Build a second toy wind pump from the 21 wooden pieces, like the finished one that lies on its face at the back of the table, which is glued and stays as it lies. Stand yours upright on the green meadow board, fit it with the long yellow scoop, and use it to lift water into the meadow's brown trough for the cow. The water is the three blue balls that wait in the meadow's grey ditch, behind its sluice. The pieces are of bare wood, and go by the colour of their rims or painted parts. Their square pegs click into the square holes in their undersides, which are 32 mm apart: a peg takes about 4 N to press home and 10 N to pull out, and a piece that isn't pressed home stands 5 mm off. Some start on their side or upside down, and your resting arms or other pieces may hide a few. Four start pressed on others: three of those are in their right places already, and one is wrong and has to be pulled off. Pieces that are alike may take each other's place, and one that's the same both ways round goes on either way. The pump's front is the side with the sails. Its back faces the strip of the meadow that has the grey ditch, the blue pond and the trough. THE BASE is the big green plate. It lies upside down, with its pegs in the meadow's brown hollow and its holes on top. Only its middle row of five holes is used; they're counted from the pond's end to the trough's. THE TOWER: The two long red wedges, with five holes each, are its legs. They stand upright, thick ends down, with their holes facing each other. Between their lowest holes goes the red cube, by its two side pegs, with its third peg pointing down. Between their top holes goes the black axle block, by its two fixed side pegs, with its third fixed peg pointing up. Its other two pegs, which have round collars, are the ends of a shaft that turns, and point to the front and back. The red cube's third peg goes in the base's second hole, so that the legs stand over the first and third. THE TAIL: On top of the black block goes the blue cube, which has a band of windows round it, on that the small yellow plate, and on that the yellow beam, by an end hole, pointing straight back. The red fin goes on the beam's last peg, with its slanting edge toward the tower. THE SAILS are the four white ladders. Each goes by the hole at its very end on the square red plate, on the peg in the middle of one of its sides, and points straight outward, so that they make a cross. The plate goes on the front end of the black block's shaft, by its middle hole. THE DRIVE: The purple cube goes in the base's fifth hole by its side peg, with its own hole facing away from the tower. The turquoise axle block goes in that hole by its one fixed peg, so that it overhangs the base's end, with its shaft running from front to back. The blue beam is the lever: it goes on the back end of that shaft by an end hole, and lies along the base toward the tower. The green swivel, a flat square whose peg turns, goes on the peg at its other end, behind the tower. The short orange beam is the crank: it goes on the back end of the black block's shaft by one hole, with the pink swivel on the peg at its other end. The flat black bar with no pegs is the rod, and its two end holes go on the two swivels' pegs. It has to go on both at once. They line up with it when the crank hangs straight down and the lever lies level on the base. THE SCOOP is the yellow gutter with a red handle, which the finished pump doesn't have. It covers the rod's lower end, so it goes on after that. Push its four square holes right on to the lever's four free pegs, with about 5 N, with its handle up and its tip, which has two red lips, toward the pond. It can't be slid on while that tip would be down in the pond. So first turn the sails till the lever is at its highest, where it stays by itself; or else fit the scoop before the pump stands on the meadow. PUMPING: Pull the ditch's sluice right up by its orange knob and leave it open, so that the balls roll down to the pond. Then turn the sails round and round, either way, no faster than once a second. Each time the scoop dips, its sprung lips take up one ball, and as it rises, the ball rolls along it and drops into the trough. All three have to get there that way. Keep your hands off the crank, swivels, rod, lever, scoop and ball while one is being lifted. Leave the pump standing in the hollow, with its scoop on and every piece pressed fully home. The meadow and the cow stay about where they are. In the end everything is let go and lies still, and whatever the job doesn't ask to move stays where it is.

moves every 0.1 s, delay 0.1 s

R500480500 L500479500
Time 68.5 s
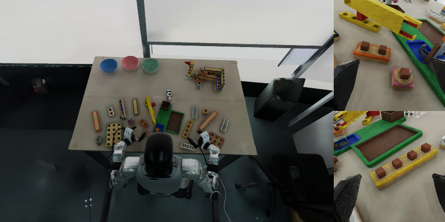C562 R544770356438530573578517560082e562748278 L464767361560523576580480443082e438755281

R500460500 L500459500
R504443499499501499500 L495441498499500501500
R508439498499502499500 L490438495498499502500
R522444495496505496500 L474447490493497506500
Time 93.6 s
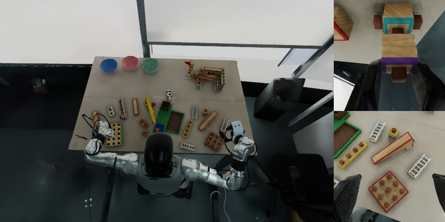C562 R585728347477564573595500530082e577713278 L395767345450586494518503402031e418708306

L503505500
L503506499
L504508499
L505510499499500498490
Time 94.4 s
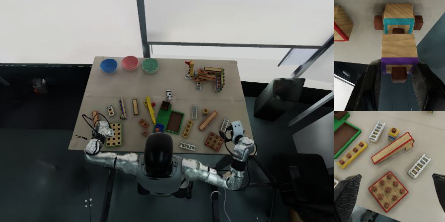C562 R585728347477564573595500530082e577713278 L394767345450586494519504402031e418708306

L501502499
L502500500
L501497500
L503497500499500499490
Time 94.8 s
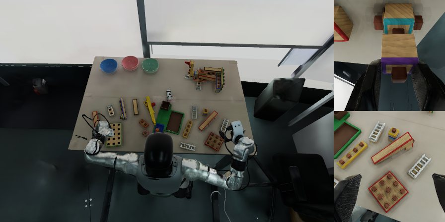C562 R585728347477564573595500530082e577713278 L395767345450587494518503402031e418708306

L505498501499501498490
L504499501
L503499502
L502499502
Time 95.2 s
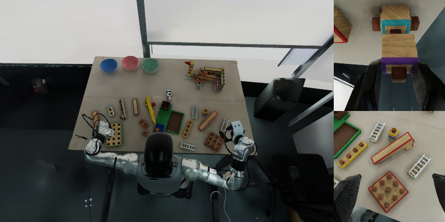C562 R585728347477564573595500530082e577713278 L395767344451587492518501402031e418708306

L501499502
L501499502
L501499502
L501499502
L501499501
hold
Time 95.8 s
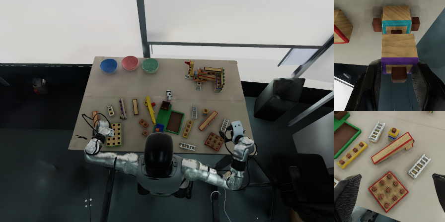C562 R585728347477564573595500530082e577713278 L395767345451587493517502402031e418708306

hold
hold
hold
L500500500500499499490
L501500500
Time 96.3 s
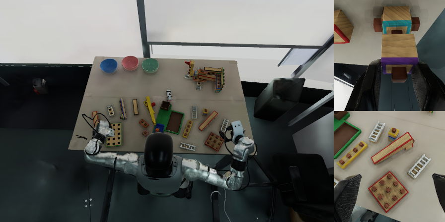C562 R585728347477564573595500530082e577713278 L396767345452587493517502402031e418708306

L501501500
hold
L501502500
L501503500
